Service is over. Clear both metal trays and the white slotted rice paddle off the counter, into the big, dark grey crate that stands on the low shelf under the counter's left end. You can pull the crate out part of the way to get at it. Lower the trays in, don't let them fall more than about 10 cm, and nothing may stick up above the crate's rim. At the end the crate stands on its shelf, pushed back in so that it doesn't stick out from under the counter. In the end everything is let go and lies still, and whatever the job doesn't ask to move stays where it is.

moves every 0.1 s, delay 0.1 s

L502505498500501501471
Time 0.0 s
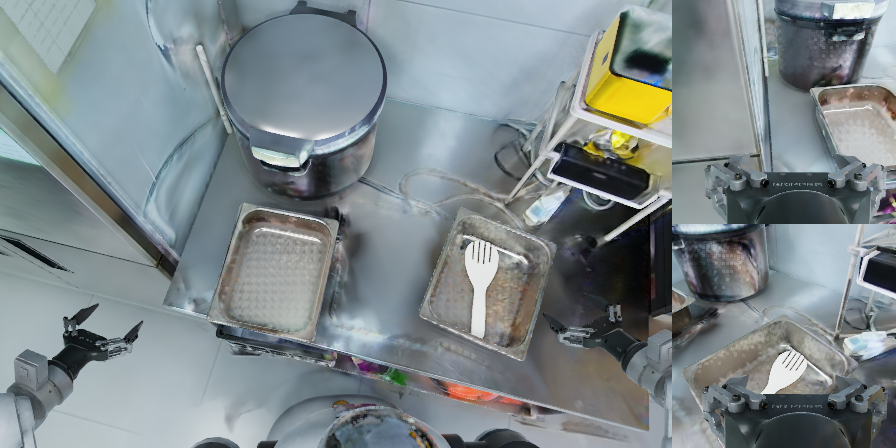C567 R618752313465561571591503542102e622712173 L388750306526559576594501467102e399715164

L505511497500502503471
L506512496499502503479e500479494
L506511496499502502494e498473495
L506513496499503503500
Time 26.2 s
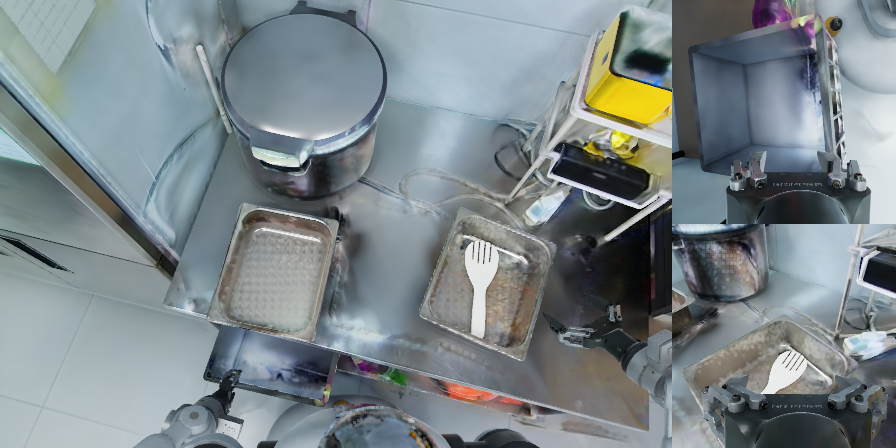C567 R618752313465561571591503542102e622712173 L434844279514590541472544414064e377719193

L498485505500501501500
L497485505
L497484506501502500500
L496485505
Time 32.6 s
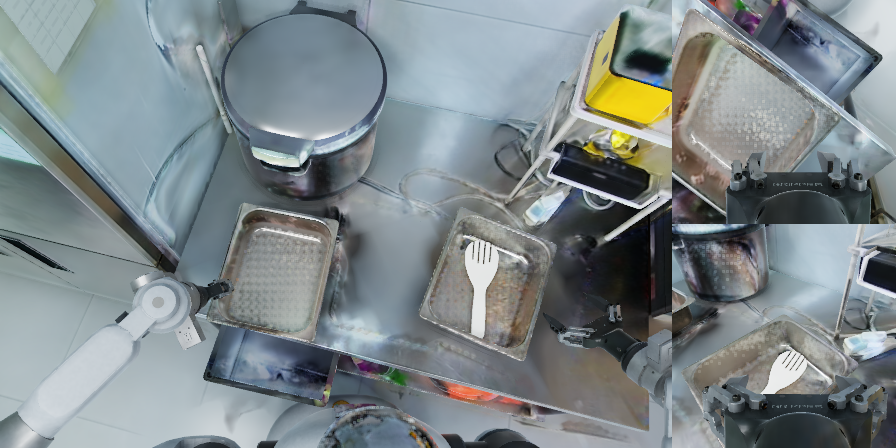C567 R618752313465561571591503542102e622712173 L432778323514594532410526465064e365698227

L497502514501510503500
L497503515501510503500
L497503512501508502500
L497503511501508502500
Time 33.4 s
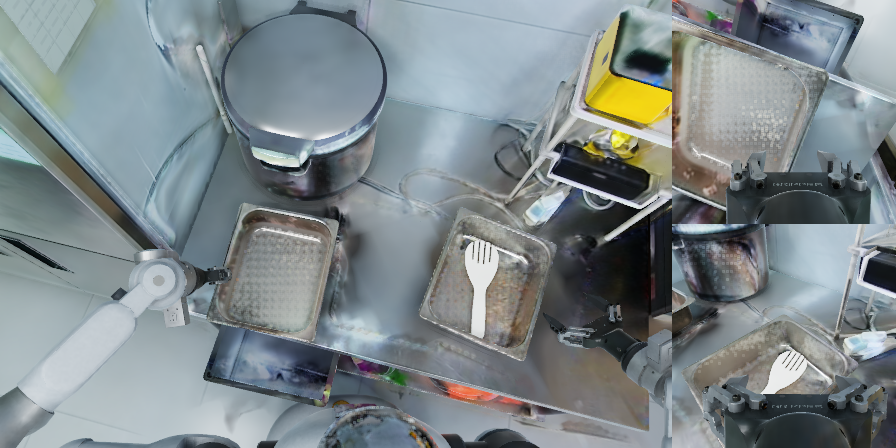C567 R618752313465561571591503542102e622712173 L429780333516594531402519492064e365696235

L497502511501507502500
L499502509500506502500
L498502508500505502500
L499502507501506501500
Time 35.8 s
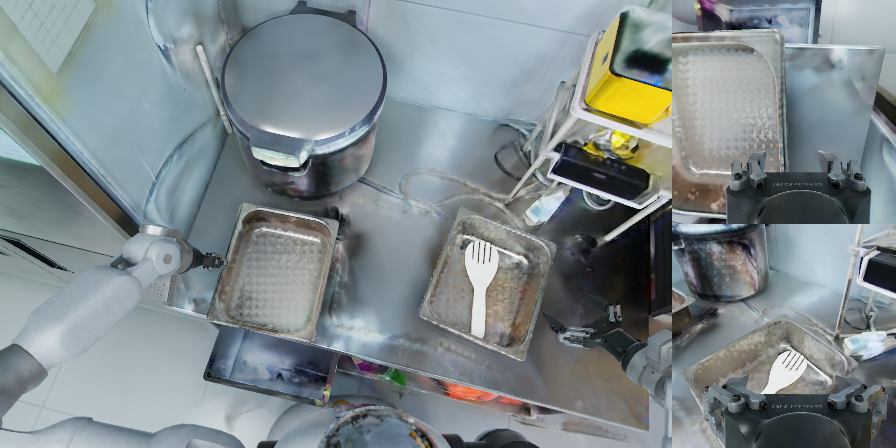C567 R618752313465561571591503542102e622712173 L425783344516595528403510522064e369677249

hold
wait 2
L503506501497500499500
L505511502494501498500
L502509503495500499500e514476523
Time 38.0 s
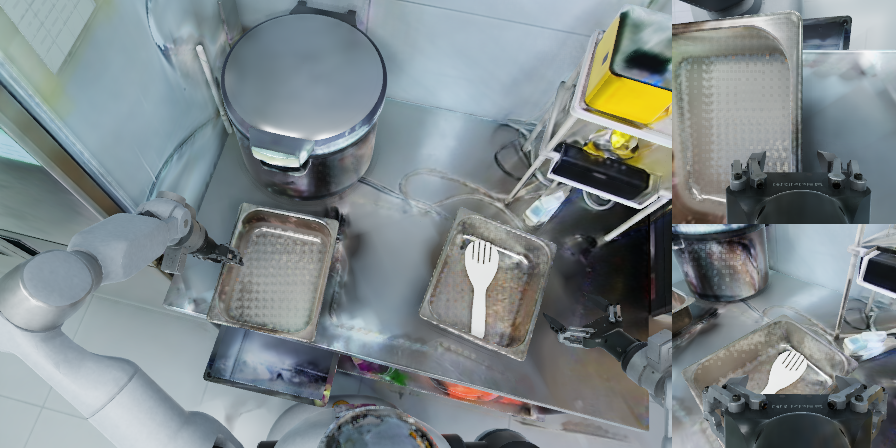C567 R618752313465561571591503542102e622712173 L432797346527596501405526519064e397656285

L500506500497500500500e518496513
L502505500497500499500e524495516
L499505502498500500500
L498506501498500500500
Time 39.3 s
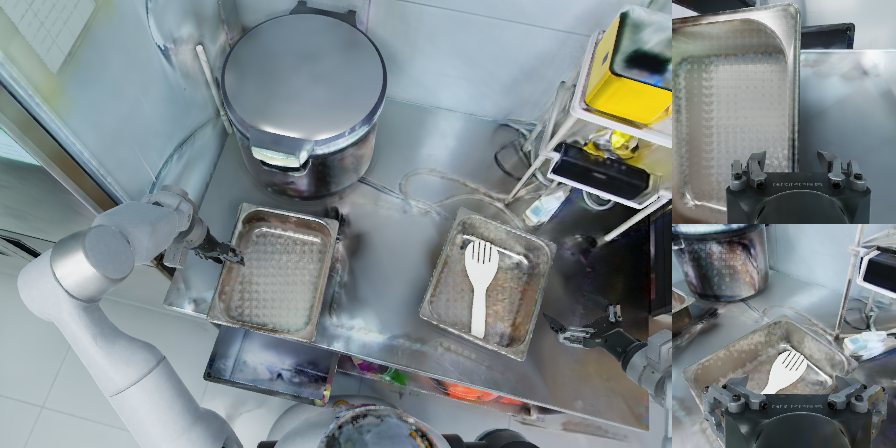C567 R618752313465561571591503542102e622712173 L433801346528596495406529517059e410655295

L500500500500500500460
L501500499500500500466
L500500499500500500478
L500500500500500499489
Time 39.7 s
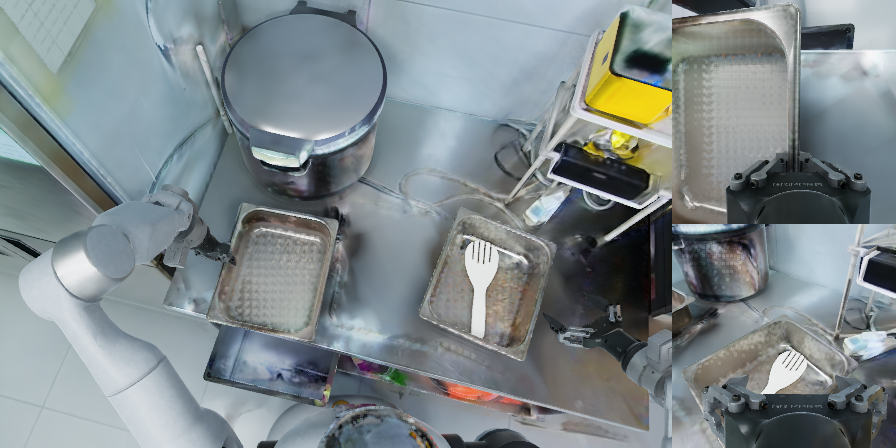C567 R618752313465561571591503542102e622712173 L432801346528596495406529517012e410655295

L501500500500500499489
L501500500500500499489
L501494498
L500488497
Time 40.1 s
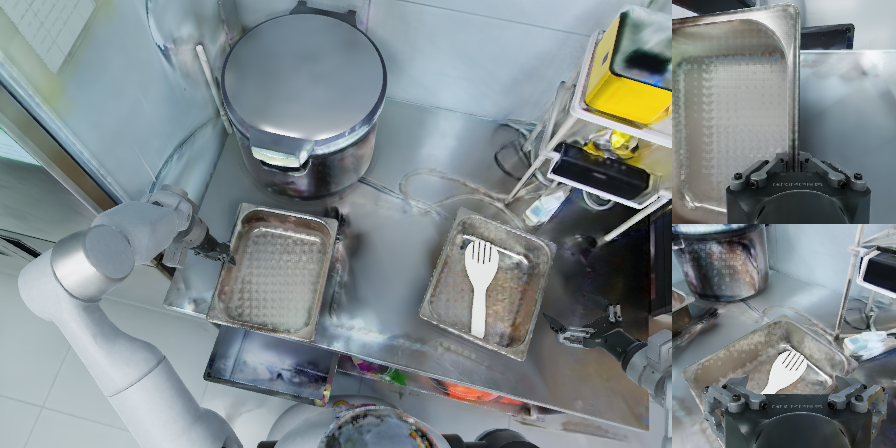C567 R618752313465561571591503542102e622712173 L432801346528596494406529518012e410654295

L500484497e513484497
L501483498e518482498
L501484497
L501486498
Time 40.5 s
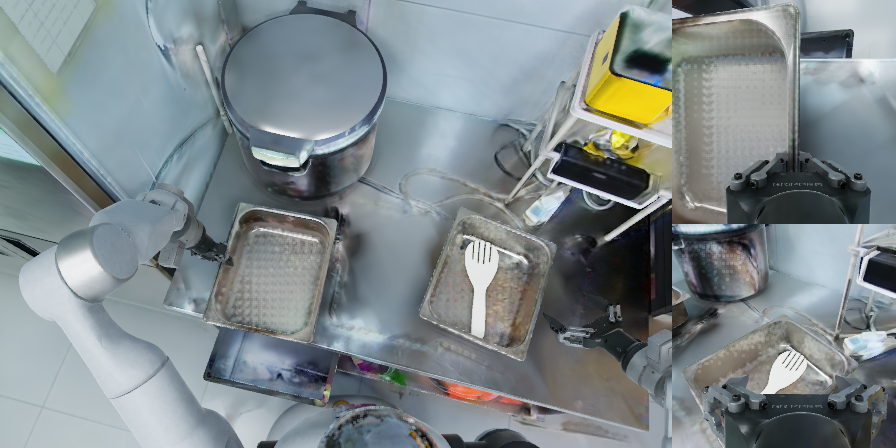C567 R618752313465561571591503542102e622712173 L432796344528596494406529518012e413650293

L503492499
L503496501e509495502
L502498501e509497503
L502498502
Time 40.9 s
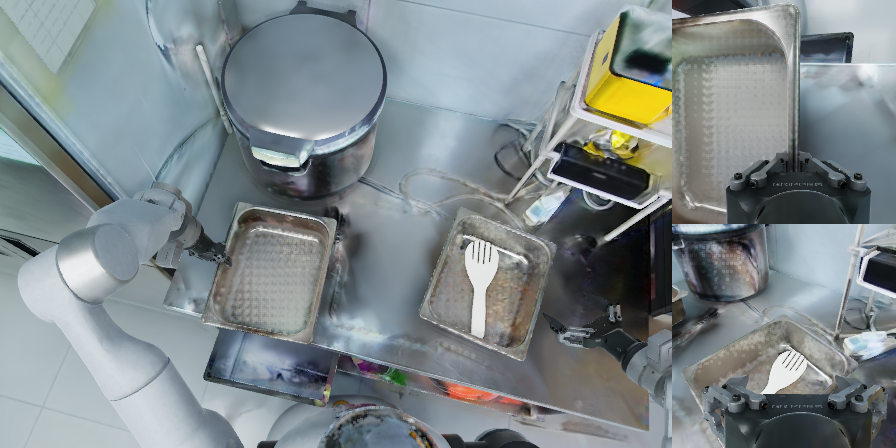C567 R618752313465561571591503542102e622712173 L432794343529596494406529517012e415647293

L501498502
L502498502
L502498502
L502499501
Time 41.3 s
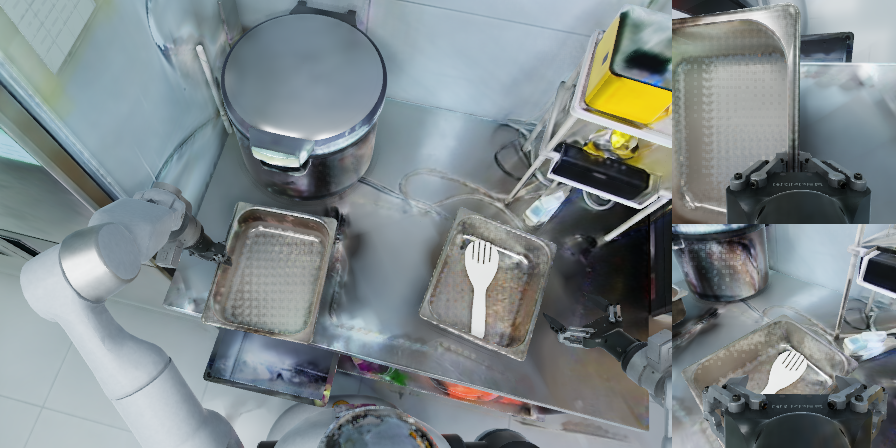C567 R618752313465561571591503542102e622712173 L432794343529596494406529517012e415647293

L501499501
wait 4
R498501501500499500461 L499500496500498500490
R497501501499498501461 L498499492500495500490
R496502501498497501471e509479504 L496500486500493500490e507490496
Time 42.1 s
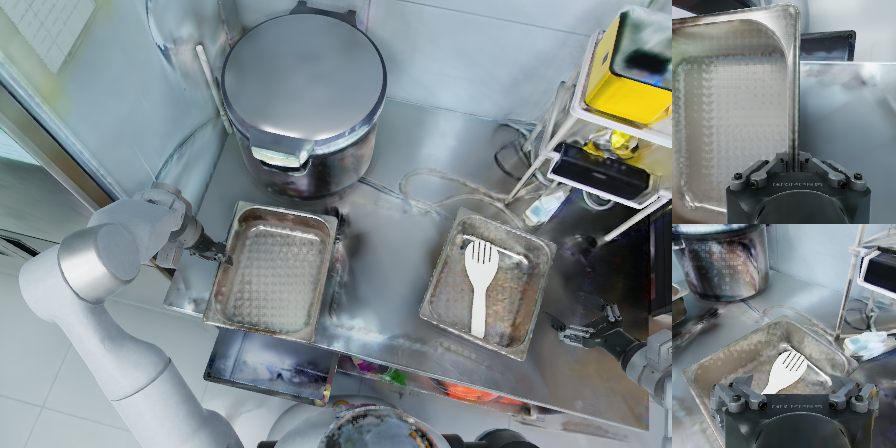C567 R617752313464561570590503543083e623711174 L432793343529596496406530516012e416646292

R497502501498498500490e509473504 L495501483499492500490e508490496
R498504500498498500500 L495501481499492500490
R497502501 L496501486500494500490
R497501502499498501500 L496501486499494500490
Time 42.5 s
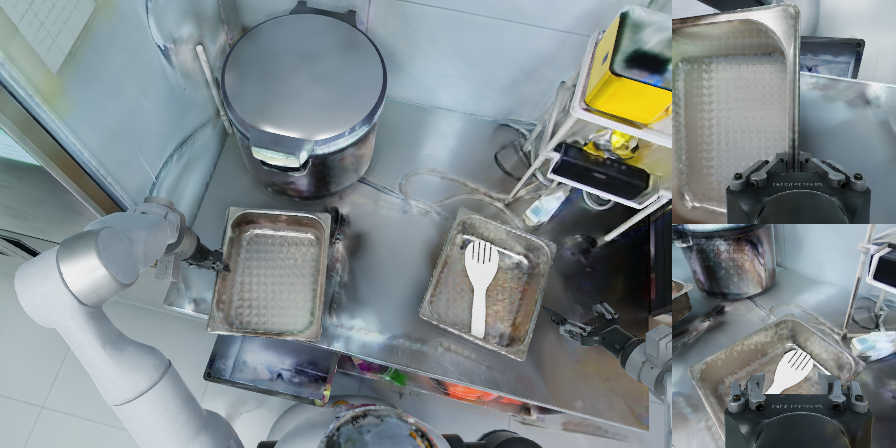C567 R616753314462562568589505546064e625704175 L431793338530595499405530506012e417642290

R496502501499497501500e507487506 L496501484499493500490e503493495
R497502501499497500500e507486506 L495501483500492500490e503492494
R498503501498498500500 L495501482499492500490
R497502502498498500500 L495501482499492500490
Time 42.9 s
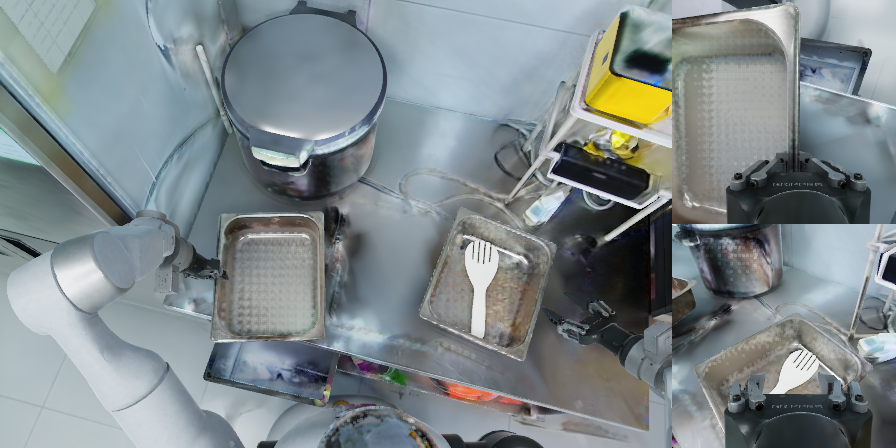C567 R614754314459563566587506549064e628701177 L430792333531595503405531496012e417640287

R496502502498497501500 L495501483499492500490
R496501502499497501500 L495501482499492500490
R497502502499497501500 L496501482500492500490
R496502501498497501500 L496501482500492499490
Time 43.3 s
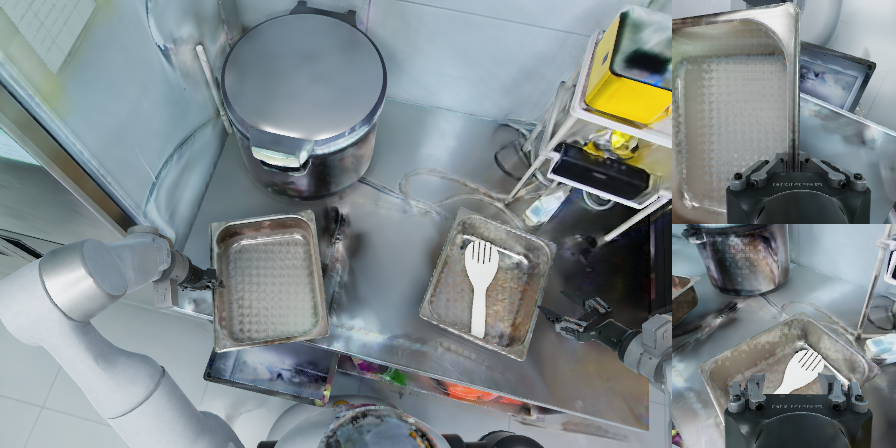C567 R613754315456564563585508552064e630700180 L429792327530595506406531485012e416637284

R496502501498497500500 L496501482499492499490
R496502502 L495501482499492500490
R496502502499498501500 L495500483499493500490
R496503501498497501500 L496501482499493499490
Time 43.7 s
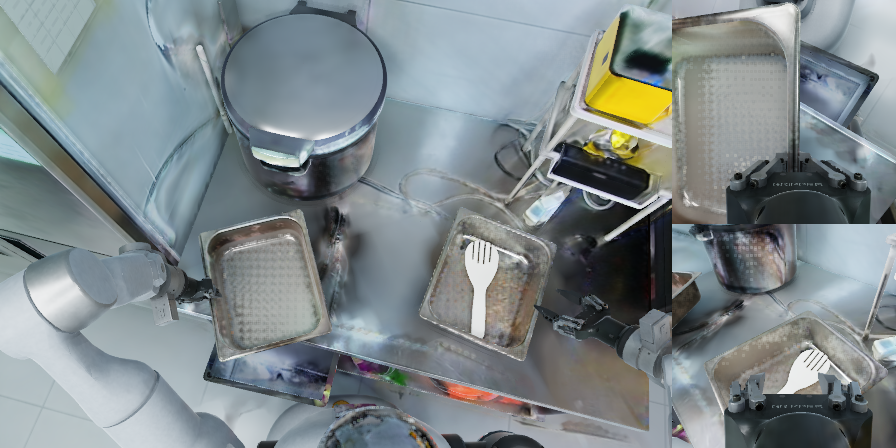C567 R611755316453565560583509555064e632700182 L428792322530595510409532475012e415635280

R496503501498497501500 L496501482499492500490
R496502502498497501500 L496501482499492500490
R496502502498497501500 L496501482500493499490e490497488
R496502502499497500500 L495501482500493499490e488498487
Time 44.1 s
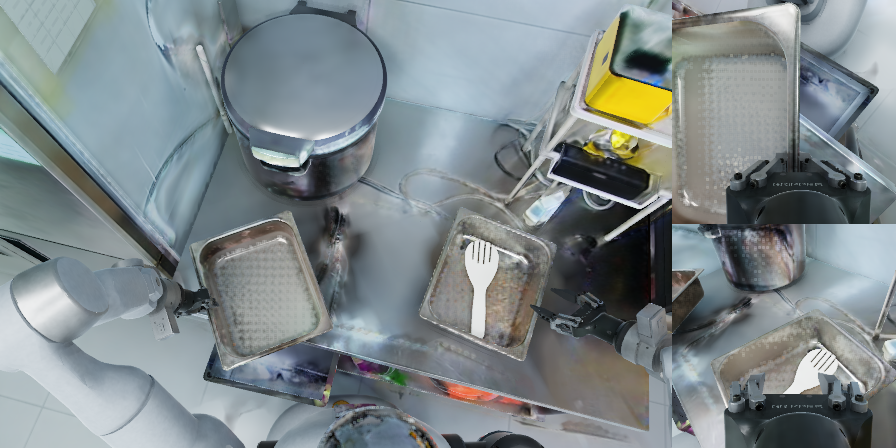C567 R609755316449565556581512558064e634699185 L427792316530595513412532465012e413633276

R496502501499497500500 L495501482499493500490
R496502501498497501500 L496501483499493500490
R497502502498497501500 L496501483499493499490
R497502502499497500500 L496501482499493499490
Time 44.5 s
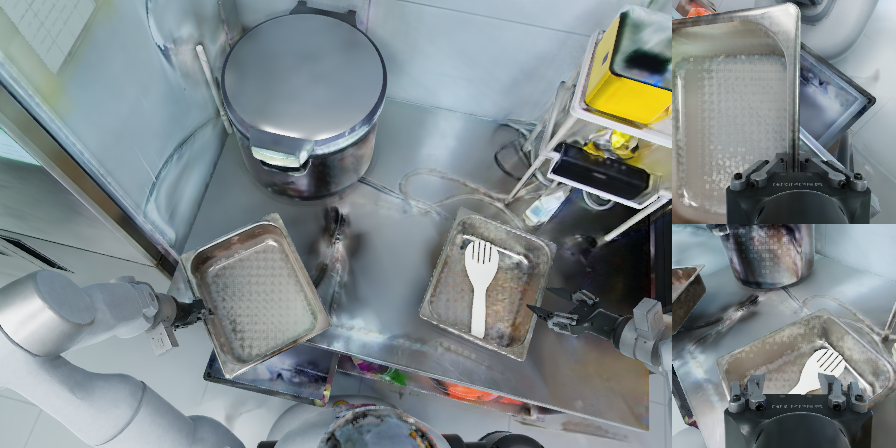C567 R607756316447566553578514561064e636699188 L425791310529594516416533456012e411632272

R496502501499497500500e504504506 L496501483500493500490
R495502501498497500500e504505507 L497501483500493500490
R496501503499498501500 L497502482499493499490
R496501503499497501500 L496502482499494499490
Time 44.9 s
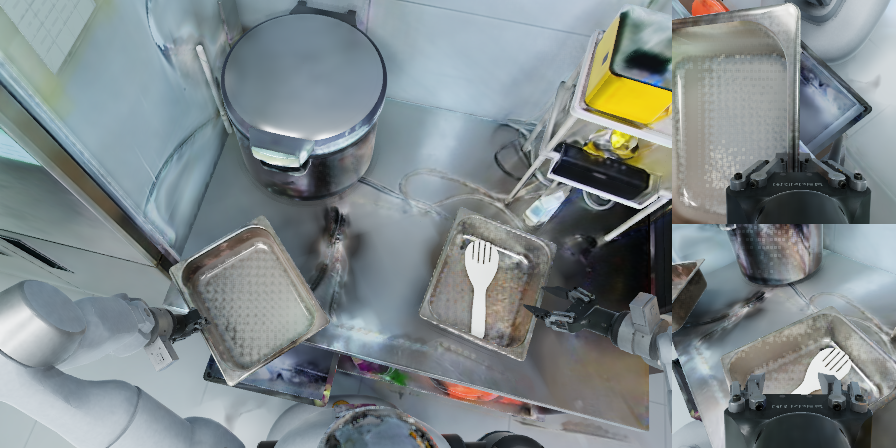C567 R605757317445567549575515564064e638699191 L423791305527594520421533448012e409630268

R496502502498497501500 L496501483500494499490
R496502502498497500500 L496501483500493499490e492499489
R496502501499497500500 L497501482499493499490
R496502501499497501500 L496501483499494499490
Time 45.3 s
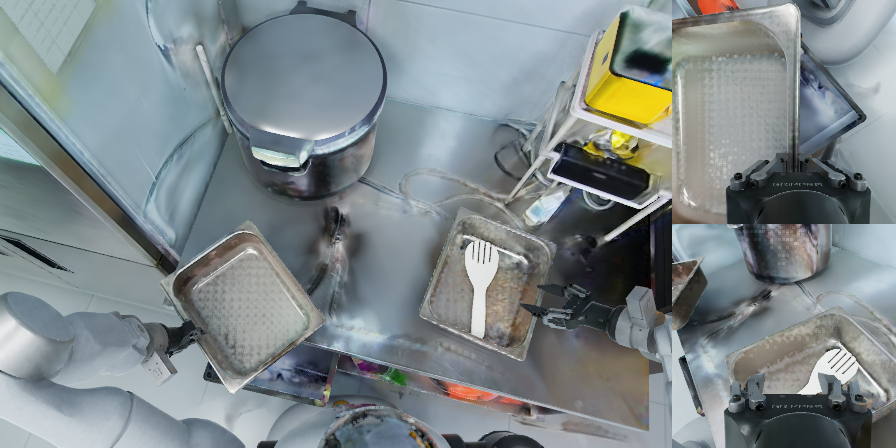C567 R603757318442568546573517567064e640699195 L422791299526594523427534442012e407630265

R496502501498497501500 L496501483499494499490
R496503501498497500500 L496501483500494500490
R496502502498497500500 L497501483500494500490
R496502502 L498501483499494499490
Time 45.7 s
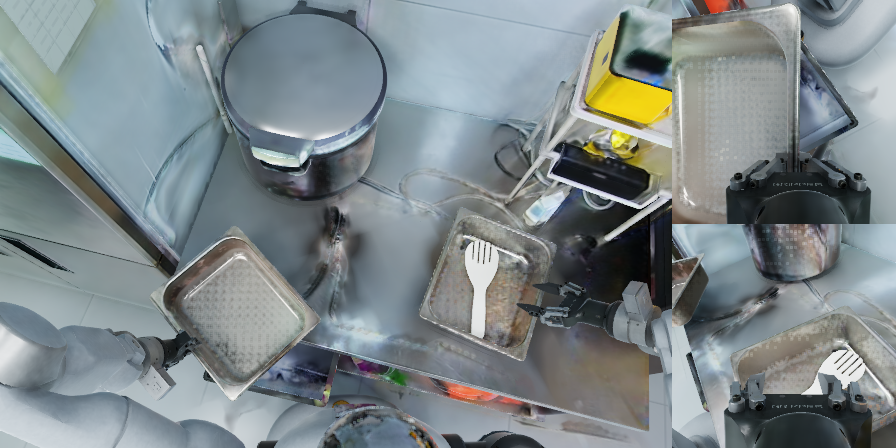C567 R602758318440568542569519569064e641699198 L419791293524594525432535435012e406629262

R496502502499498500500 L497501483500494499490
R496503501498497501500 L496501484500494499490
R495503501498496501500 L497501483499495499490
R496503501498497500500e504504508 L497501483500495499490
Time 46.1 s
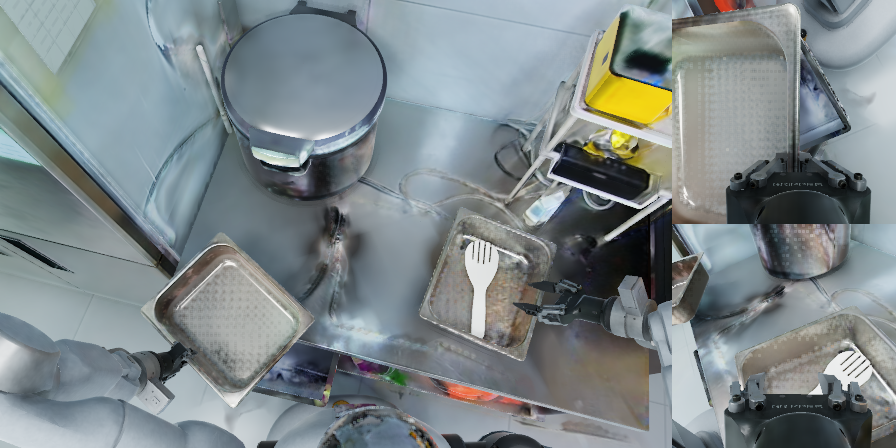C567 R600759318438568538567521572064e643699201 L418792287522594527438535430012e405629260

R496503501498497500500e503505507 L497501483500495499490
R495501502 L497502482499495499490
R496502502499497500500 L497501484500495499490
R495502501499497500500 L497501484500495499490
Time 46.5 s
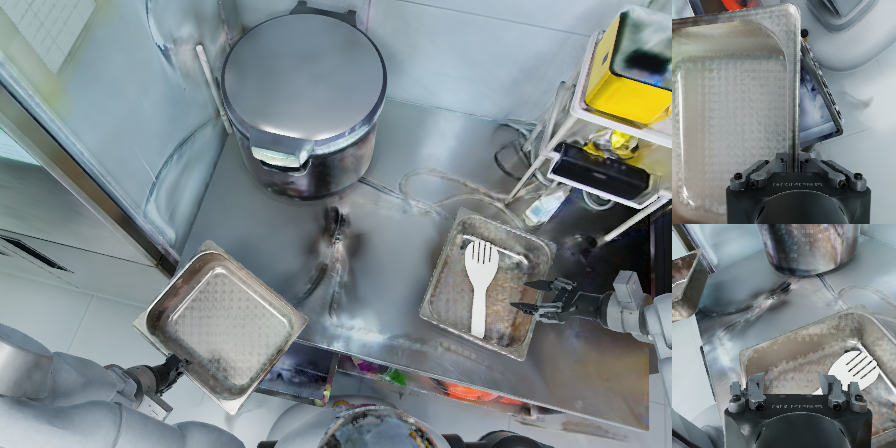C567 R598760319436569534564523574064e644700204 L416792282521593530444536426012e404629258

R495502502498497500500 L497501483500495499490
R497502500 L498501486499496499490
R497502501499498500500 L498501486499496499490
R497503501499497500500 L497501485500495499490
